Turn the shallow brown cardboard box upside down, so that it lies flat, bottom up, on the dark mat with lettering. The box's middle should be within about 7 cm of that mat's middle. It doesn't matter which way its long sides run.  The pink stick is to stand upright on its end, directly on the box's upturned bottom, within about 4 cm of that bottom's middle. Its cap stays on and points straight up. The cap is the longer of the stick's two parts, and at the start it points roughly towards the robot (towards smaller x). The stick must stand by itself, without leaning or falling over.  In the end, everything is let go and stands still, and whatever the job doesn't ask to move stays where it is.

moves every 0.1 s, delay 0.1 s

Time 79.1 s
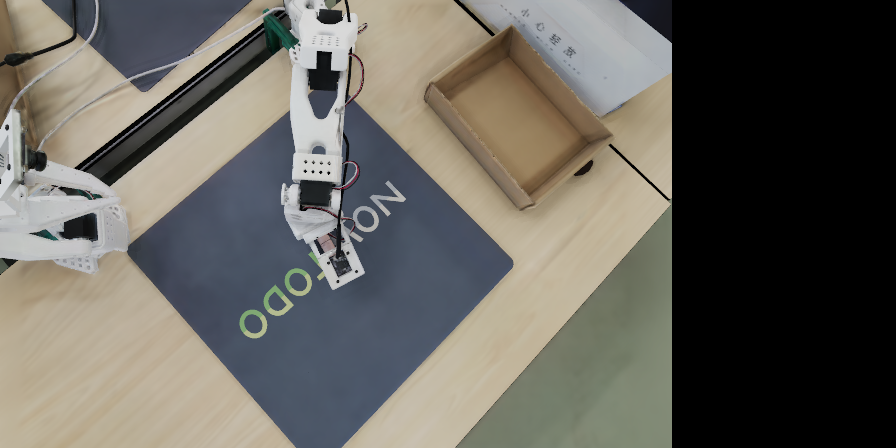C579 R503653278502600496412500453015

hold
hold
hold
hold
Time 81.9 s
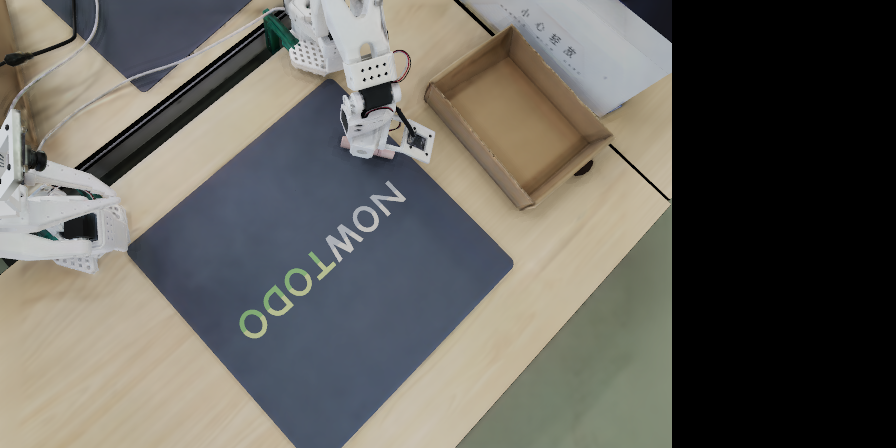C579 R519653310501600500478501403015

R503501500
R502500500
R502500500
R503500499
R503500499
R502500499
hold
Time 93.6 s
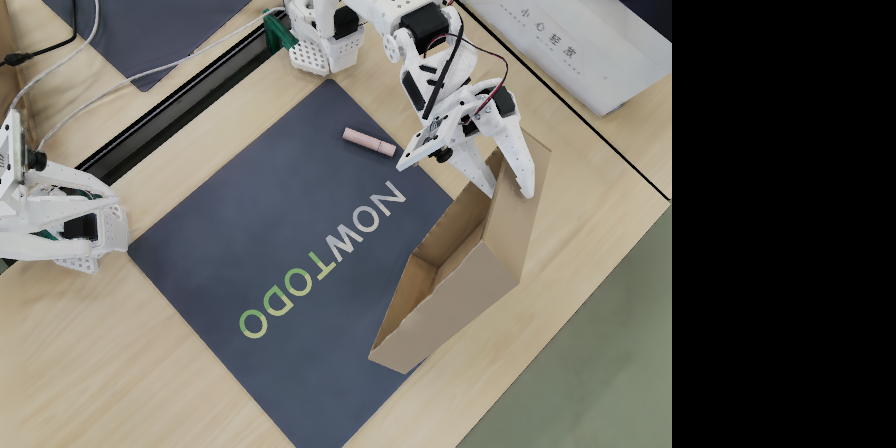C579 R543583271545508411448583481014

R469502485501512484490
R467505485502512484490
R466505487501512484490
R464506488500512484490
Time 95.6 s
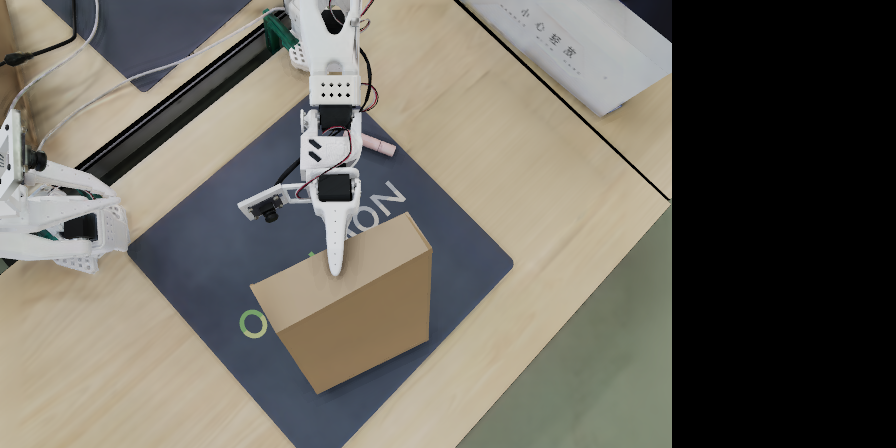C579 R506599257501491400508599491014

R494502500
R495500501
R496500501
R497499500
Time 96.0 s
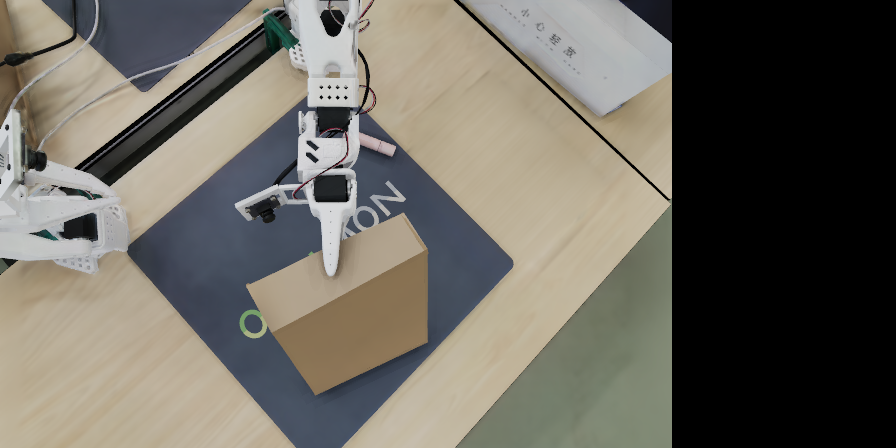C579 R505599257499490400509599490014

R496499500
R496499501
R497499501
R498500500
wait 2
R495511511503502504540
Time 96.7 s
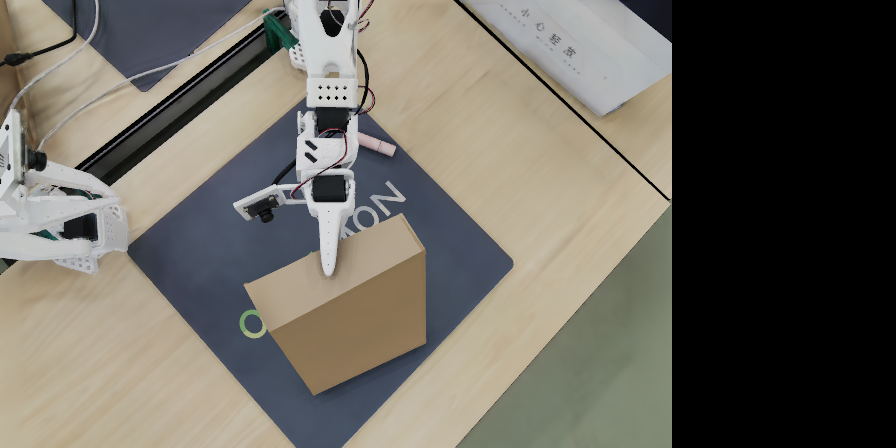C579 R504599257499490401509599490014

R491522521507504508540
R492521520507504508540
R494521518508503504540
R492523520508503501540
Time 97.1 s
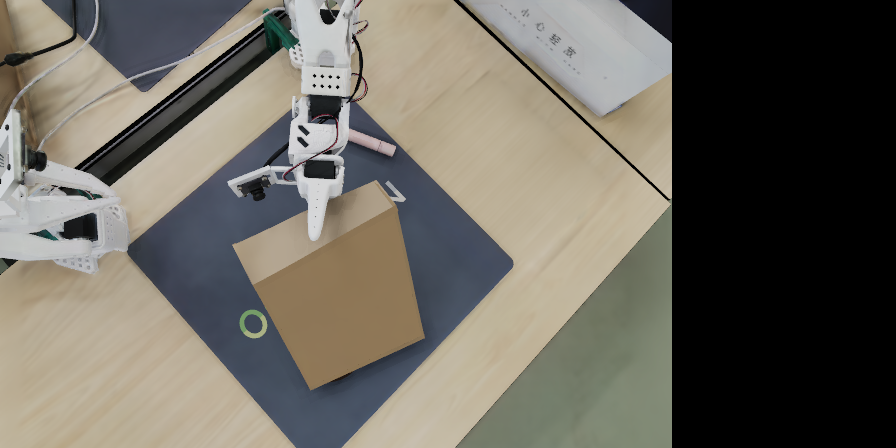C579 R501607263495498400503600498059

R492520518507503501531
R494522516509503500515
R493526517511503499500
R494524515510503499500
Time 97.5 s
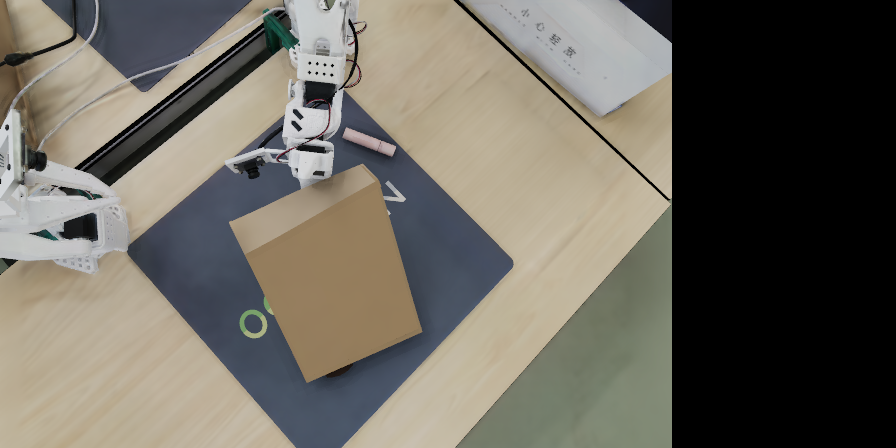C579 R497617270489511401503599511096

R495525513510503499500
R495528513511503498500
R496528512511502498500
R497529510512502498500
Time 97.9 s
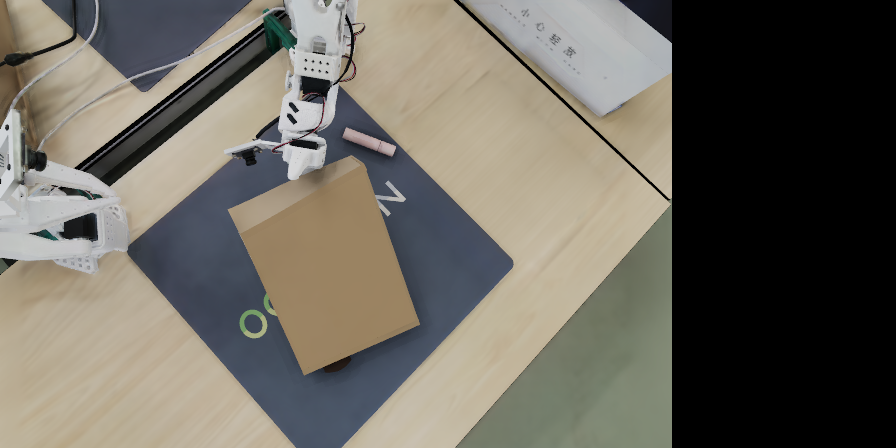C579 R494627276485525404506597524096

R497534510514502498500
R498530509512501498500
R499529508513501497500
R499531508515501496500
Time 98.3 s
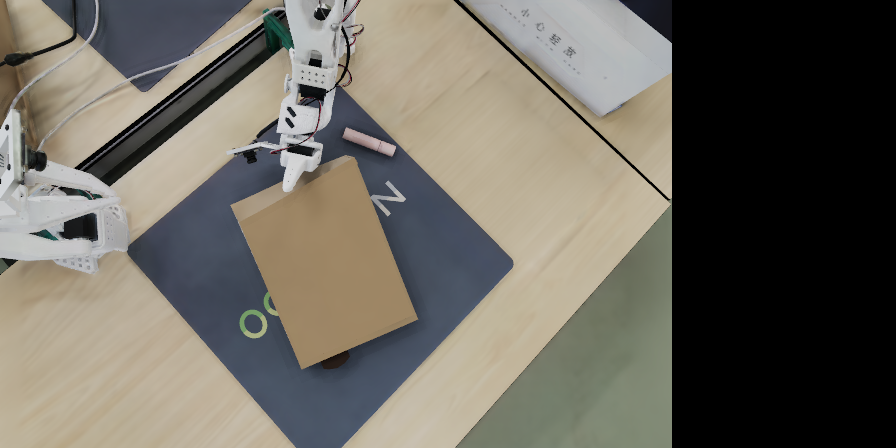C579 R493639279483541410509591540096

R503523515514500497500
R505510520511500497500
R507504523512499497500
R507502523512499497500
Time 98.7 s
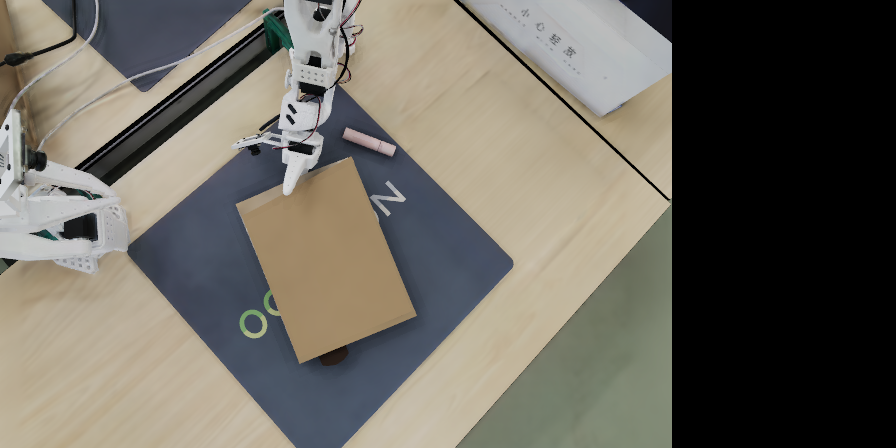C579 R493647286484558420513582556096

R508500523513499497500
R508499523516499496500
R507492518517499496482
R506486515517498495482
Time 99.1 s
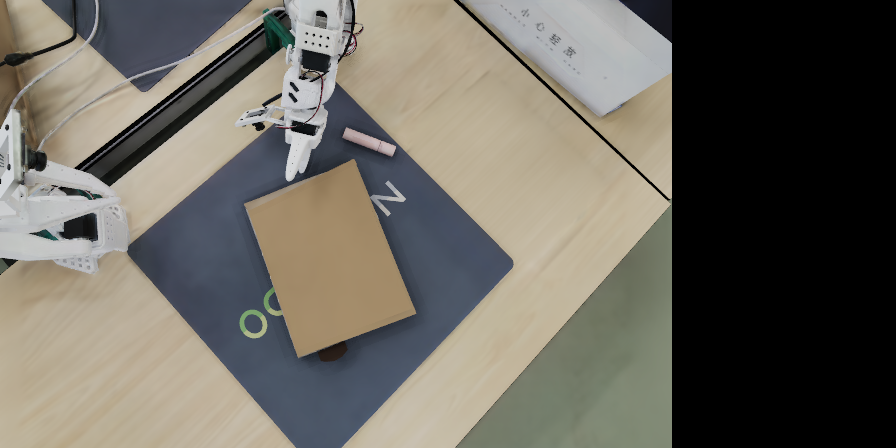C579 R495648296487576436517565574093

R506479509515502493468
R507476506513505492477
R507478505511508491471
R507481504510511491482
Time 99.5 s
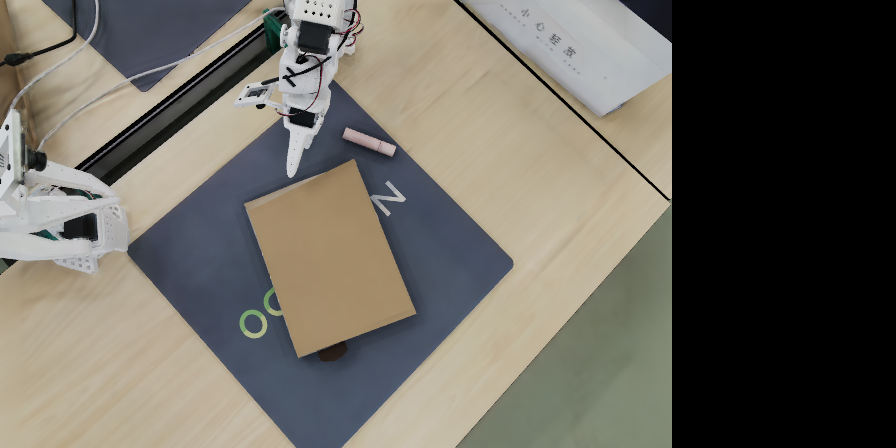C579 R496641301493590456529544585058

R507487504511511491485
R508493504512511492494
R508498505512512493500
R508500506513512494500
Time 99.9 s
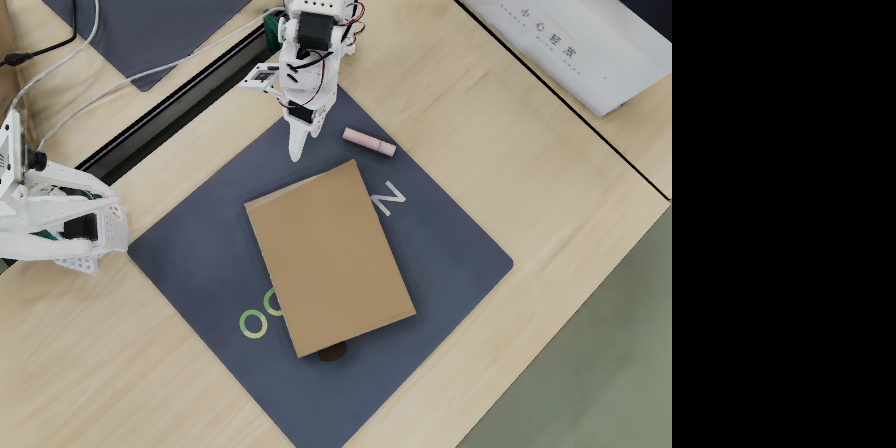C579 R498636303497596471550526582040

R508502506514511495500
R508502505513512496500
R506501503508507498500
R506503502507505499500
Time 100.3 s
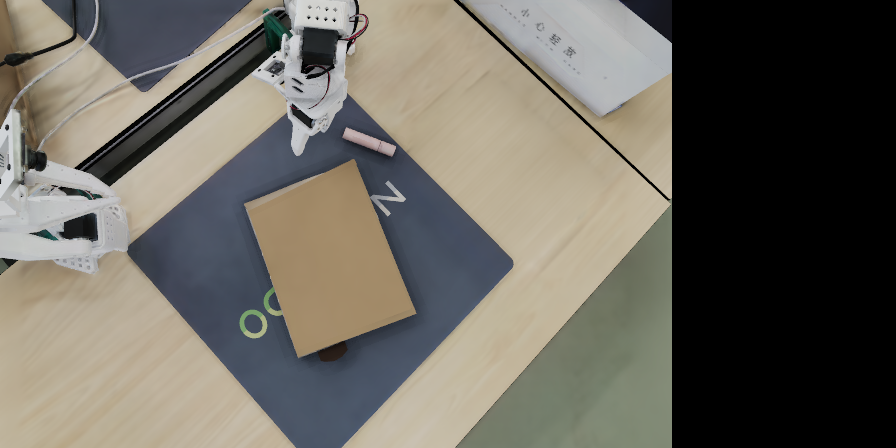C579 R500636305501599488567509574040

R506505504510508498500
R506504504509508499500
R504501502504503500500
R503500501
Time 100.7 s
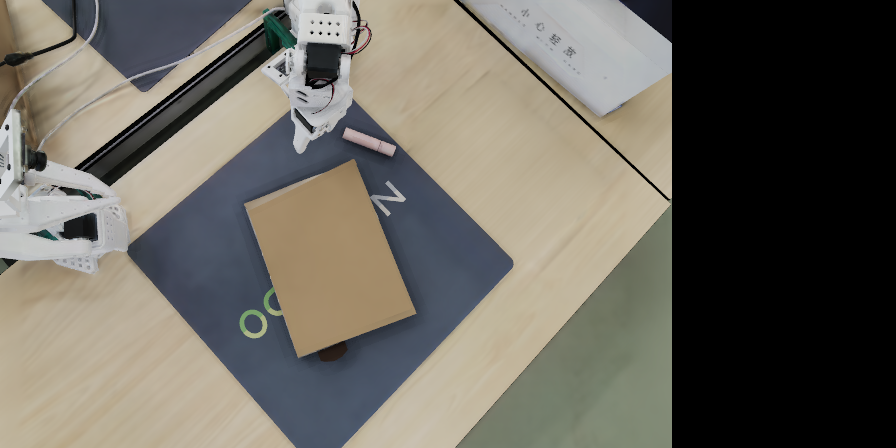C579 R502638306502600497575501566040

R503500500
R503500501
R502500501
R503500501
hold
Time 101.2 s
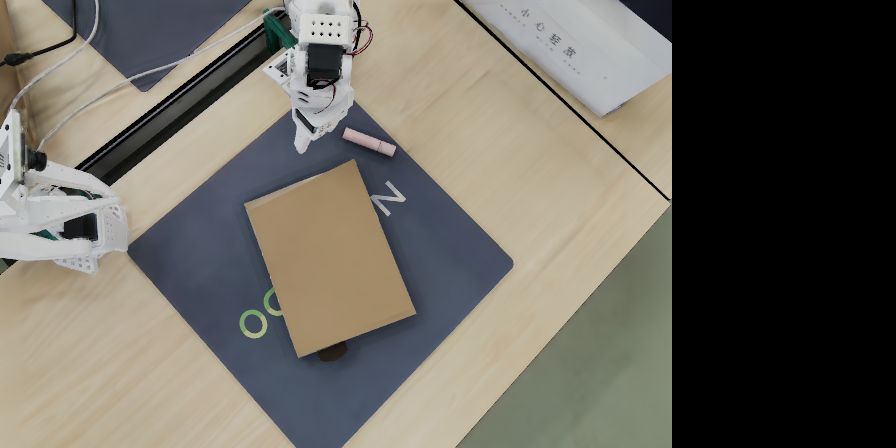C579 R502638306502600497575500566040

hold
hold
hold
R510500502501493500495
R519501505501486500495
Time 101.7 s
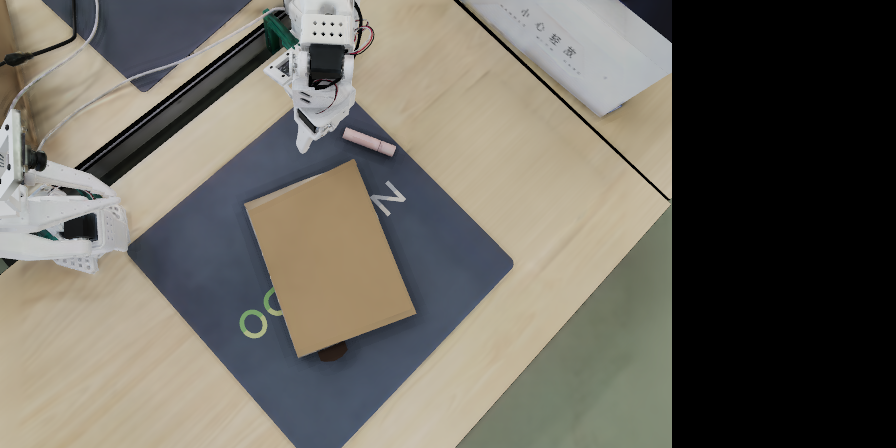C579 R503638307502600498573500569040

R522503506500484500494
R522504506500484500500
R521506505500484500500
R520508504499484500500
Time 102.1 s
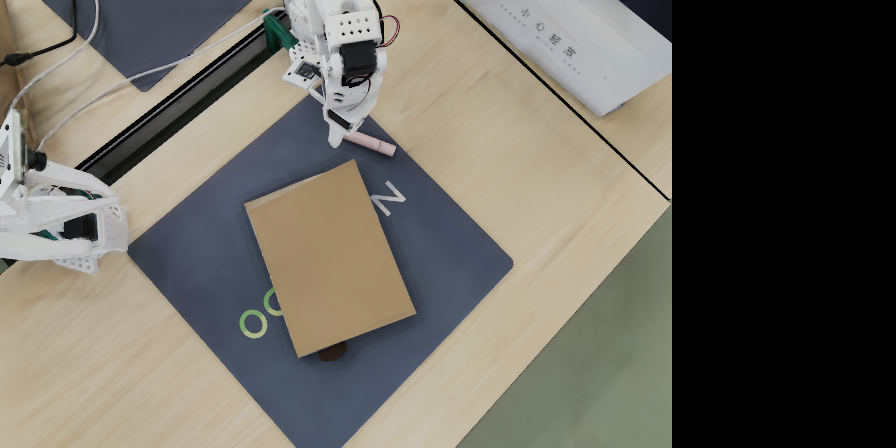C579 R512639309502600501555498583033

R517515504499486500500
R513519503499490500500
R509519504501492501500
R507515503501494501500
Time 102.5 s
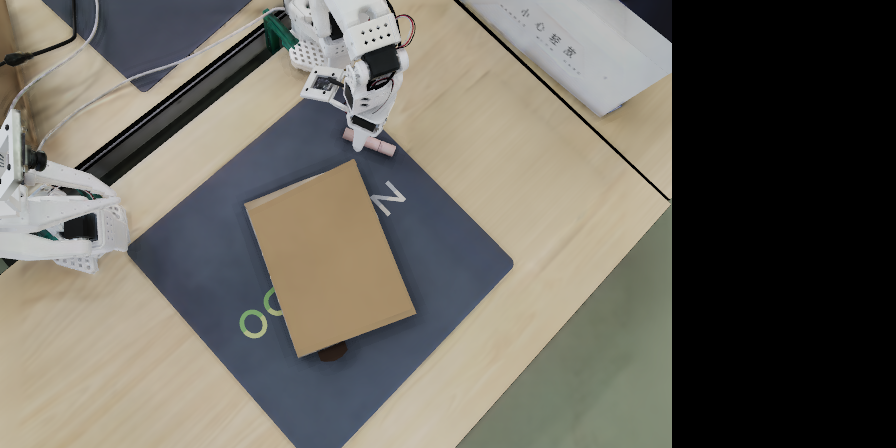C579 R519645310503600498540500592033

R504513502501497500500
R501511501
R500509501
R500506501
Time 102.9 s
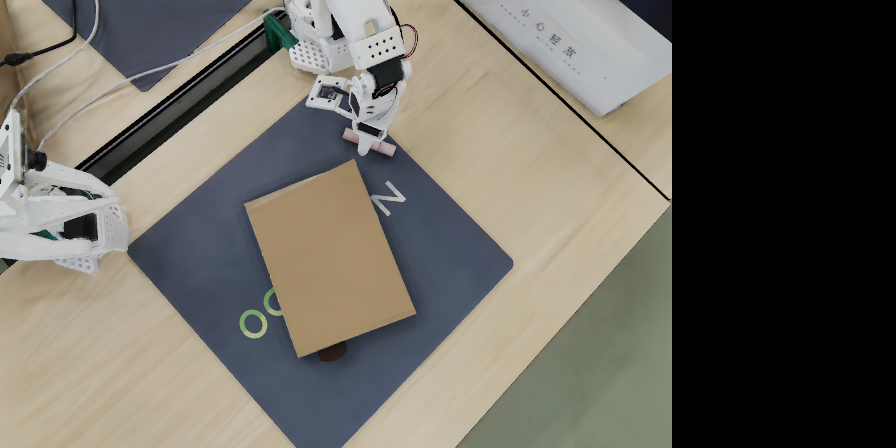C579 R520650311502600499536500593033

R499506501
R500507500
R499508501
R499508501
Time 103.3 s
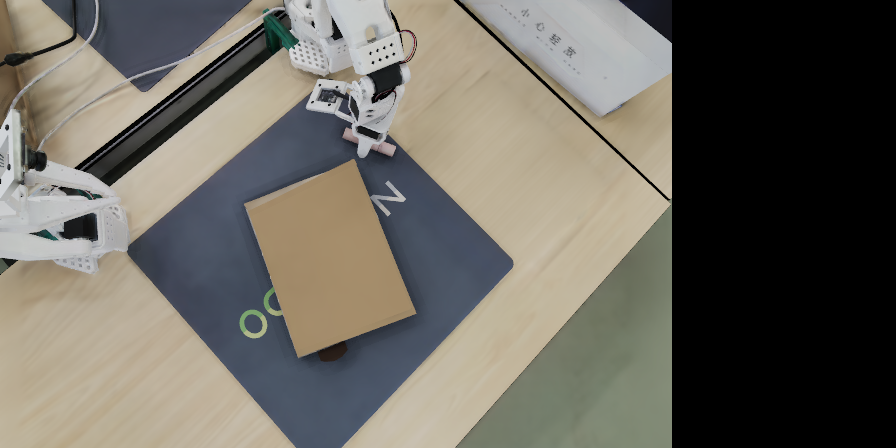C579 R520652311502600499536500593033

R499505501500500500467
R500502501500500500467
R499501501501500500478
R499502502501500501485
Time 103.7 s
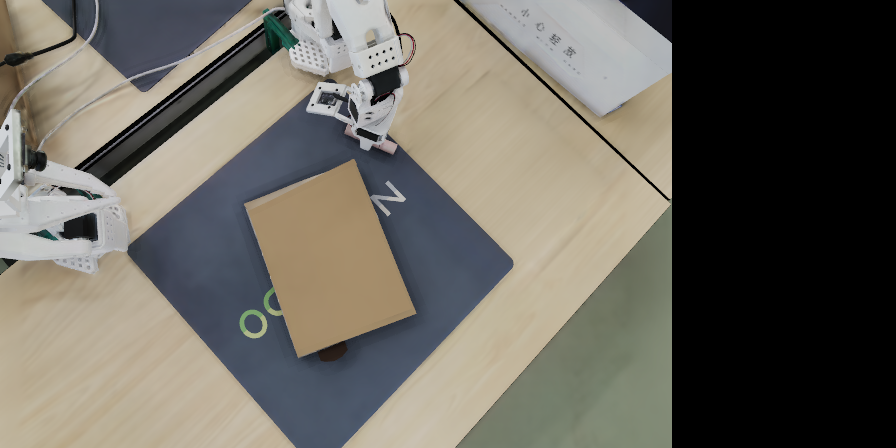C579 R521653310503600498536501593015

R500502501501500500485
R499501502501500501485
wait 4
R499480499496493498490
R499458497491487496490
R501458489485485494490
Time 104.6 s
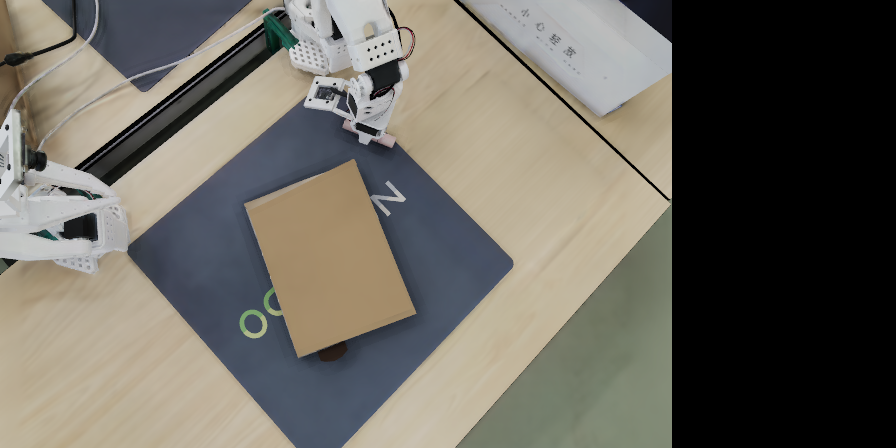C579 R520649312502600499531500595015

R501468486483485495490
R498475487484486497490
R497476485483487497490
R496478485483487499490
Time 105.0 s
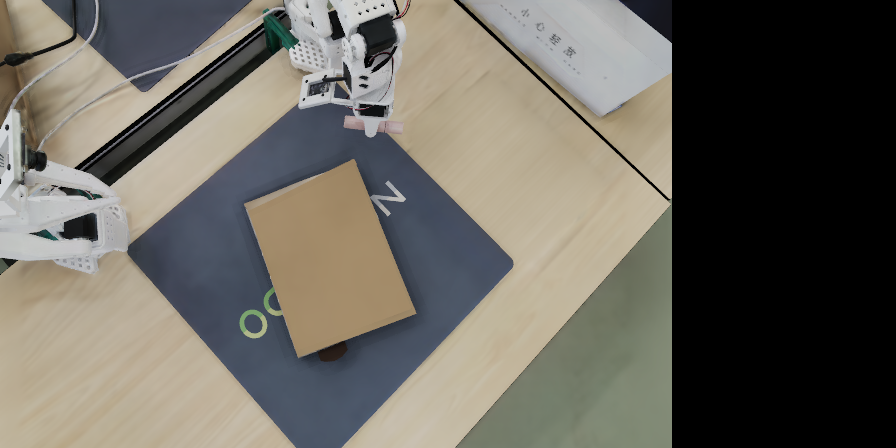C579 R520638309510598482508517598015

R496479484482487500490
R496482483482488501490
R496483482482488502490
R495485482482488504490
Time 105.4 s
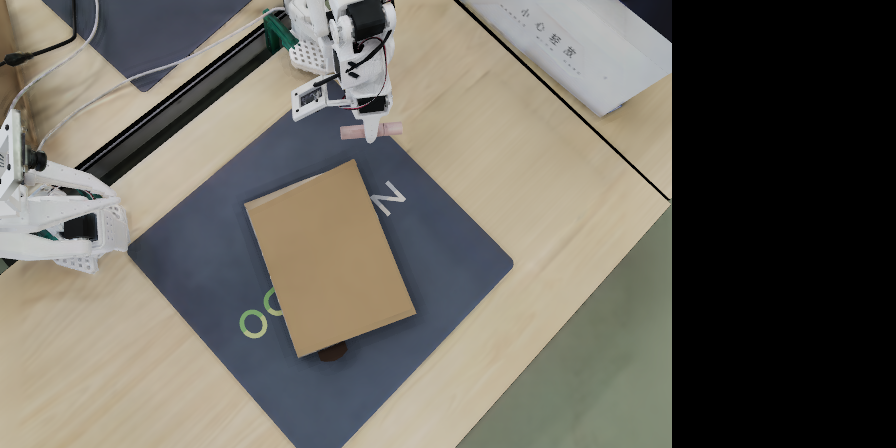C579 R519632304513593466489536593015

R494486483482489505490
R494488483482490506490
R494491484482490507490
R493492484483490508490
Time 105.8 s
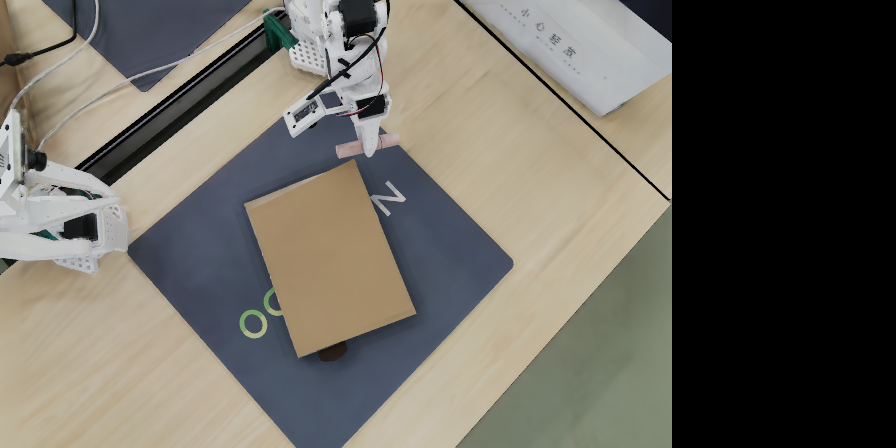C579 R517628297515584448470554579015

R492492483484491509490
R492492482484492510490
R492493482484492511490
R492494482485493511490
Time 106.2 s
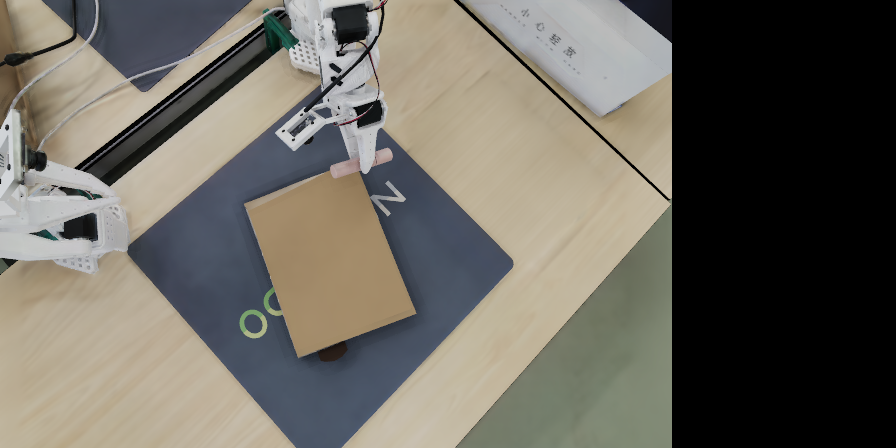C579 R516626290513572432452565559015

R492494482485493512490
R492494482485493513490
R492495482486494513490
R492495482486495514490
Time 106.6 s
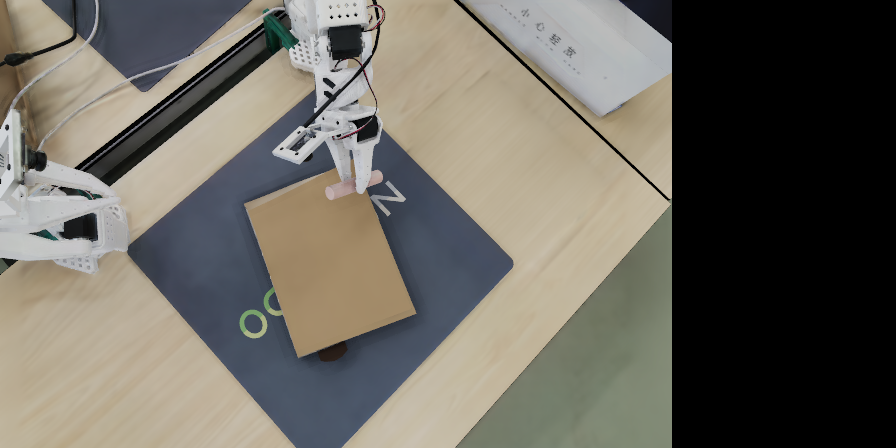C579 R514625283510559420435565539015

R491494482486495515490
R491495484487495515490
R492495484487496515490
R492494485487496515490
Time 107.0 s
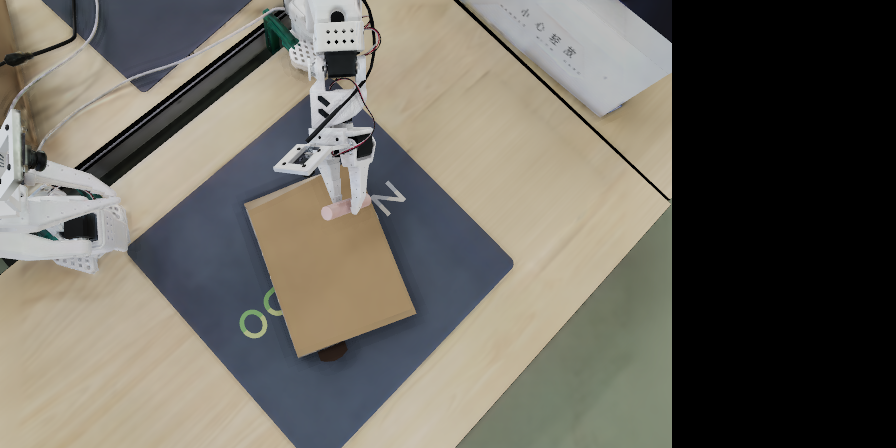C579 R512625276506546411420555523015

R492494485487497516490
R492493486487497516490
R493493487487497516490
R493494487486498517490
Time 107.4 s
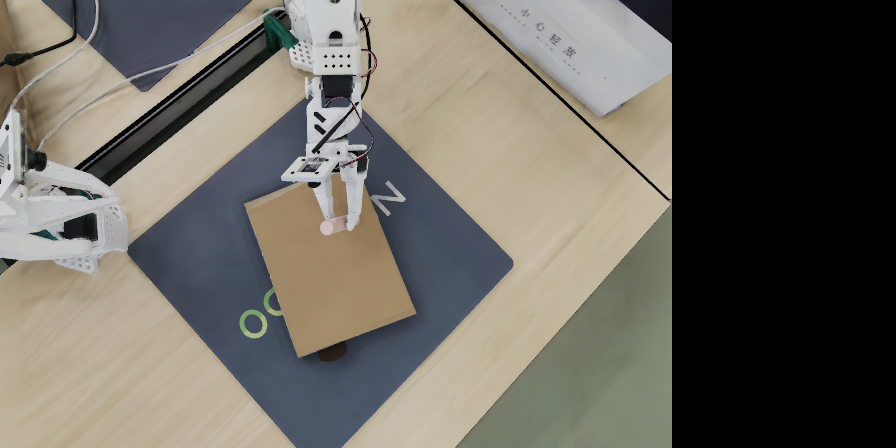C579 R510625271504533406408538510015

R493495487486498517490
R493497488487499517490
R493497489487500517490
R493500490487500517490
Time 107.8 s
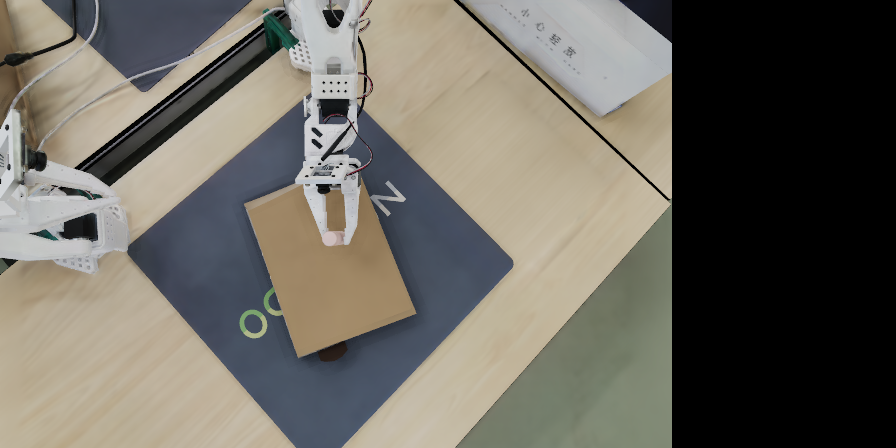C579 R509626267502517401401517501015

R494501491488501515490
R495500494492501510490
R496499497495501505490
R496499497495501503490
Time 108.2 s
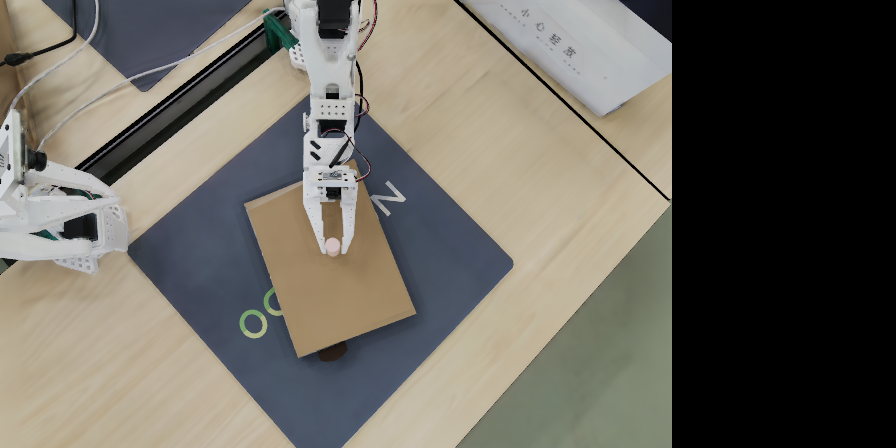C579 R508628265501507400400501499015

R496501497496501503490
R496500497496501504490
R496500498495501504490
R496497497495501502490
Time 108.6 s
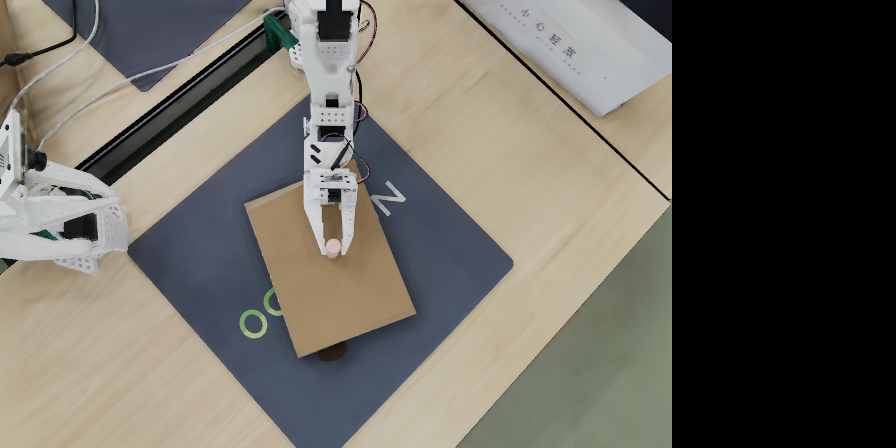C579 R508631265501505400400497499015

R496495497497501501490
R496495498498502501490
R496494498497502501490
R496494498497502501490
R496495498498502501490
